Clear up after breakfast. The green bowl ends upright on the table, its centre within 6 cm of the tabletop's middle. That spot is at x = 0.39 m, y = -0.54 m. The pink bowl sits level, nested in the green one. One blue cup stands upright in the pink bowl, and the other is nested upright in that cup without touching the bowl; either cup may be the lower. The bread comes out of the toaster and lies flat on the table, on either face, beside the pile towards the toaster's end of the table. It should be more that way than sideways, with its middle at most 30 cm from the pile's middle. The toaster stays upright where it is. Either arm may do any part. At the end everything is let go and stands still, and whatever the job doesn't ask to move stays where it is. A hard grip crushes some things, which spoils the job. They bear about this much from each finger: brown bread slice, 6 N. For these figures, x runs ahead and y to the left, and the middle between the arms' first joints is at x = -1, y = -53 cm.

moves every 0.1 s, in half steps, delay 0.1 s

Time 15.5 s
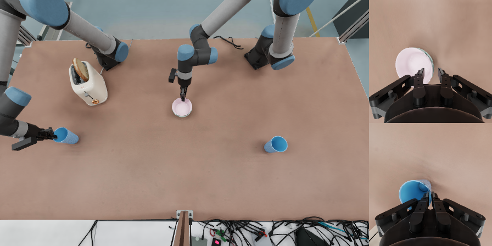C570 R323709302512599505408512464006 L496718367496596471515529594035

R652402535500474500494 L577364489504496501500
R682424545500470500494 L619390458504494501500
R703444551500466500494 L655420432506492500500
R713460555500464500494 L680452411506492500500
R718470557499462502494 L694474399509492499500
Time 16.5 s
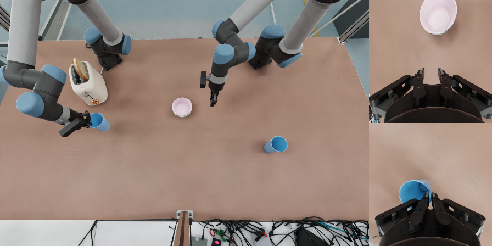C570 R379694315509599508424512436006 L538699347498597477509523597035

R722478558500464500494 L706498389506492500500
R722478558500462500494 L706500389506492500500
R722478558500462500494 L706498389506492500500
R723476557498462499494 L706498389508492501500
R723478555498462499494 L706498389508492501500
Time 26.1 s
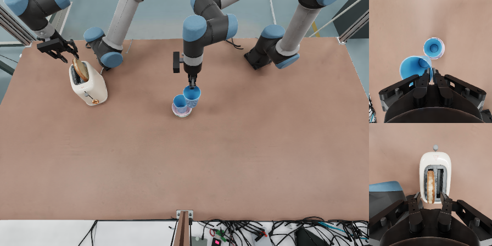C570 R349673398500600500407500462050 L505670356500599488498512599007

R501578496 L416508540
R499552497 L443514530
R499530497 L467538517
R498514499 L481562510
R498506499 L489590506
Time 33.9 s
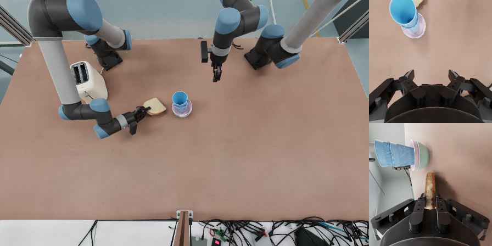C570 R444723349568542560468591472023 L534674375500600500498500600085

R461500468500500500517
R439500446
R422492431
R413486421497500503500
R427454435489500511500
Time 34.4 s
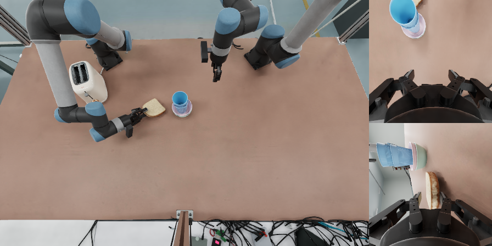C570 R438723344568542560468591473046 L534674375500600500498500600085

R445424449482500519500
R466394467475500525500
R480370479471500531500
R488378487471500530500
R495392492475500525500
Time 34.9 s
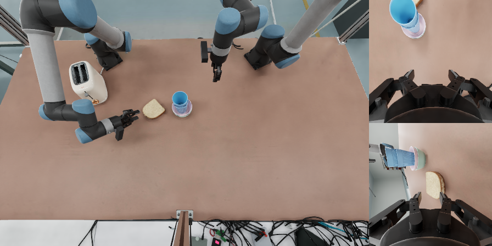C570 R430713337563554556459584465046 L534674375500600500498500600085

R497424497483500517500
R499450497489500511500
R501470498493500506500
R501482498
R501486498
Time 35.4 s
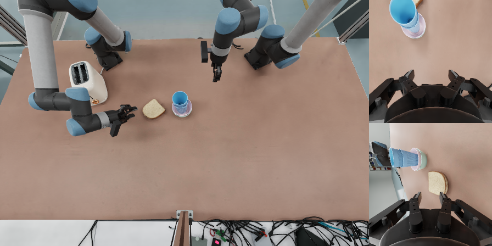C570 R429703337558563551452577459046 L534674375500600500498500600085

R501490498
R501492498
R501494498
R501496498
hold
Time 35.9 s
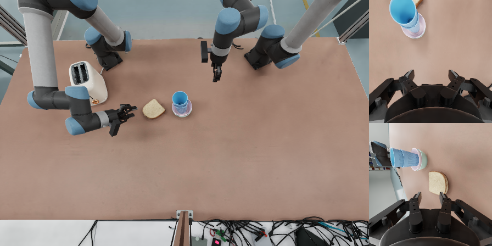C570 R429701336558564550452577458046 L534674375500600500498500600085

hold
hold
hold
hold
hold
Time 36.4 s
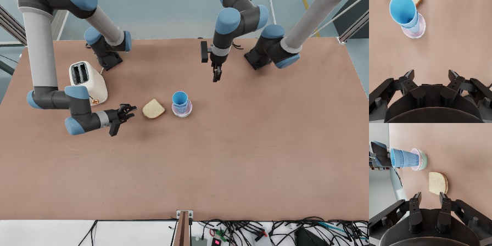C570 R429701336558564550452577458046 L534674375500600500498500600085

hold
hold
hold
hold
hold
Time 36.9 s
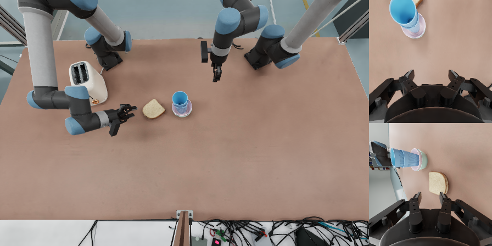C570 R429701336558564550452577458046 L534674375500600500498500600085

hold
hold
hold
hold
hold
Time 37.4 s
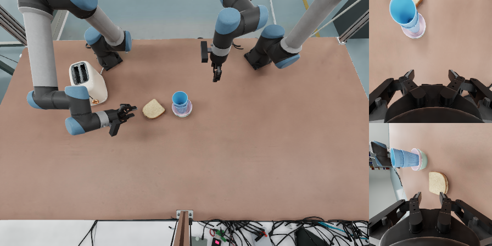C570 R429701336558564550452577458046 L534674375500600500498500600085

done
